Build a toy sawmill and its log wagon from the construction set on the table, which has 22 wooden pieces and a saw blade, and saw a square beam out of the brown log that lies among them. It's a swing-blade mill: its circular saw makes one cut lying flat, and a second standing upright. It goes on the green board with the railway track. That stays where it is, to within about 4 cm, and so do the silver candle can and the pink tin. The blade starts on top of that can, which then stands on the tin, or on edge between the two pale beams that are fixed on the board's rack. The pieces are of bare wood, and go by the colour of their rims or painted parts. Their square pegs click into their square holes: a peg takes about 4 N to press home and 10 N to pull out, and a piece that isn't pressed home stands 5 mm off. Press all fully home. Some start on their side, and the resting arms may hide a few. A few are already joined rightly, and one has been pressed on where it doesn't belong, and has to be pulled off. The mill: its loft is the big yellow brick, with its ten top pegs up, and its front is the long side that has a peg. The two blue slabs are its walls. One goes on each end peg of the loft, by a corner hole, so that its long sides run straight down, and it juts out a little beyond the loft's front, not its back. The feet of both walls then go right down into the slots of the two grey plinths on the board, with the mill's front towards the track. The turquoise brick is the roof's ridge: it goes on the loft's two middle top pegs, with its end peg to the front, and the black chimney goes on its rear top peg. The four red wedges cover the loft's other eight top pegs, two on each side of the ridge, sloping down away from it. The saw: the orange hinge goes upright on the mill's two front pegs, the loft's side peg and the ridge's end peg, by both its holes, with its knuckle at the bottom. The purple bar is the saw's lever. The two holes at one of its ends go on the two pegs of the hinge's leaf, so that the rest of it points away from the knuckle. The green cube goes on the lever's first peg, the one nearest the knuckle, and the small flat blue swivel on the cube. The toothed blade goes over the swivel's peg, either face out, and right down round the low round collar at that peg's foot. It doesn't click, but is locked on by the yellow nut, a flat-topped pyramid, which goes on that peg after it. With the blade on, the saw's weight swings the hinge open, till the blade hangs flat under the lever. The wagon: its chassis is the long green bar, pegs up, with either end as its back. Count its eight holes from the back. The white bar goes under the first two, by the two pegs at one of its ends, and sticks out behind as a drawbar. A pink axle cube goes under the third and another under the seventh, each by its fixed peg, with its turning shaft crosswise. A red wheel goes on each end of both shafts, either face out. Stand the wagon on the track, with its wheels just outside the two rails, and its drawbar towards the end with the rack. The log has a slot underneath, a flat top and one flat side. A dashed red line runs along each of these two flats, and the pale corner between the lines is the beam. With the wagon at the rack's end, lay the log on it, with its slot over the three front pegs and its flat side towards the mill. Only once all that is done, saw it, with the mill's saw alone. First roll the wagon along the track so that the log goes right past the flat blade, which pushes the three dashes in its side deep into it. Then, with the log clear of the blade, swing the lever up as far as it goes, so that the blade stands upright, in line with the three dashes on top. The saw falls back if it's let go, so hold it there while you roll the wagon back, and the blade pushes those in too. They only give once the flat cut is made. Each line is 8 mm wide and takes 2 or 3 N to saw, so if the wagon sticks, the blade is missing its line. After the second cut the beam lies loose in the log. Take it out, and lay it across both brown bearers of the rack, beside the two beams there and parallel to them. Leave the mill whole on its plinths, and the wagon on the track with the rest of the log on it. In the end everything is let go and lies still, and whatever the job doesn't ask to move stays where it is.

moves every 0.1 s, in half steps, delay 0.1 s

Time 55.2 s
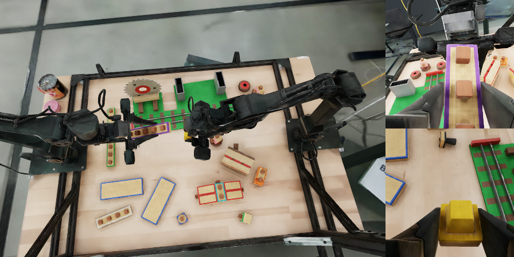C569 R489678314435576505503496600031 L469652311596525515508526404031

R452600473497500530490 L425380509493506467490
R452598473497500530490 L425380527484500462490
R452596473497500530490 L417386530480498462490
R454598473497502530490 L409392525482500462490
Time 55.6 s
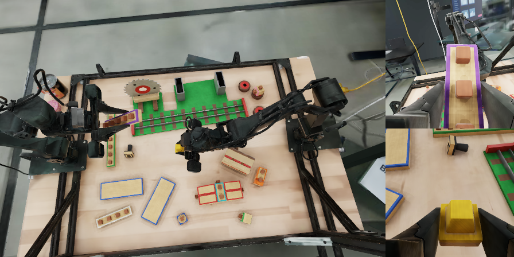C569 R481696310423563504503498600031 L456631311599507511509522403031

R468588483498502520490 L418414516489502469490
R481574488499500512490 L433436507492502475490
R492542495 L464468502495500487490
R498514498 L488490501
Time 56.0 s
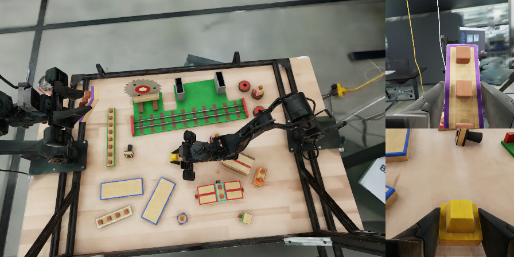C569 R474715305414551503504500600031 L438611315598482511513510401031

hold
hold
hold
hold
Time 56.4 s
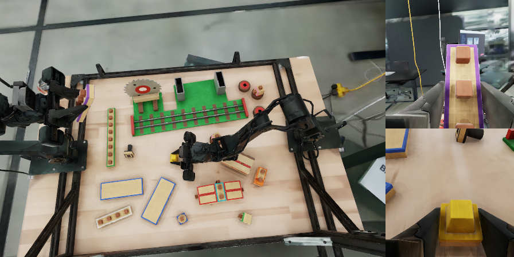C569 R474716305414551503504500600031 L437610315598481511513509401031

R496508502
R494520503500502502490
R496516504500502502514
R498504500500500502505
hold
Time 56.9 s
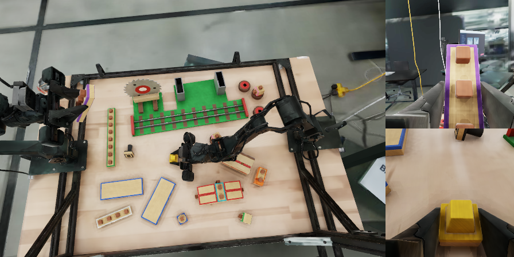C569 R473718306413550504505500600035 L437610315598481511513509401031

hold
hold
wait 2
L518534500501502506490
L538568502499504514490
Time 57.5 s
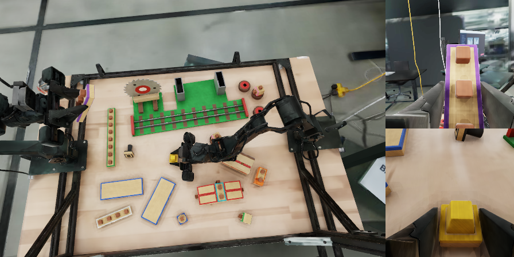C569 R473718306413550504505501600036 L438611315598482511513509401031

R526488499 L560606502498504522490
R553472497 L570622501497506526490
R549428495500500498518 L574630499497506528490
R529388495500500498518 L574630503495506528490
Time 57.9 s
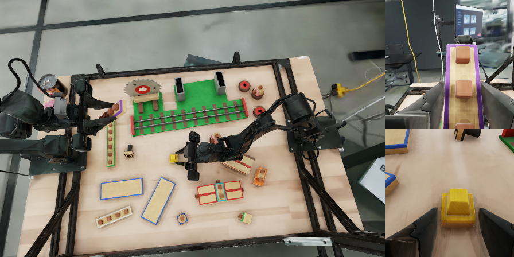C569 R479714305413550504504500600038 L450631315600497508508509401031

R518362486496500498511 L572628501497506528490
R518362478495500493500 L572630501497506528490
R525408434484494476500 L572628499497506526490
R531452395476490461500 L572630501495506526490
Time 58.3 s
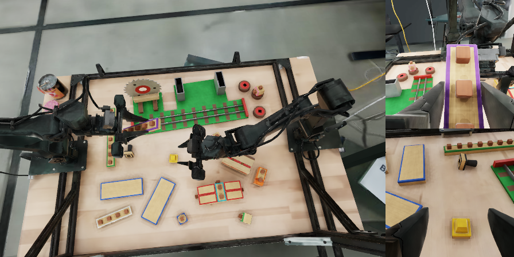C569 R483689301416554502504502600052 L465659316598519504503508400031

R549496368473492449500 L558606500496506522490
R564514364473496445500 L544584500498504518490
R585520376480500442500 L524542500499502508490
R600512383484504442500 L508514499
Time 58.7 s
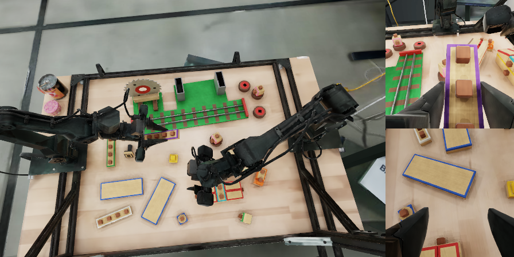C569 R494688277439578488504518598052 L476679316595532501499506400031

R617502399492508443500
R625496412498510443500
R637486433508514444500
R644478448513518447500
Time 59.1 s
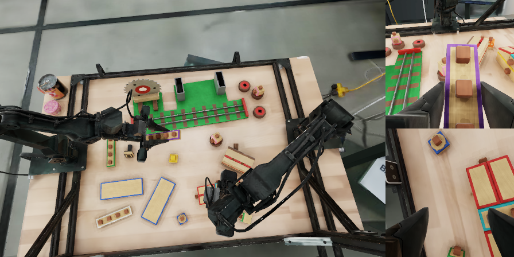C569 R517688257473595487518518597052 L476679316595532500498506400031

R626520462515516455500
R604562468514514463500
R556588485508508479500
R520586498503502494500
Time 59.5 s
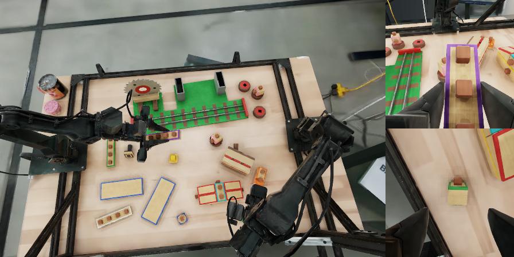C569 R540693250500600499531501595052 L476679316595532500498506400031

R500552504
R502518500
hold
hold
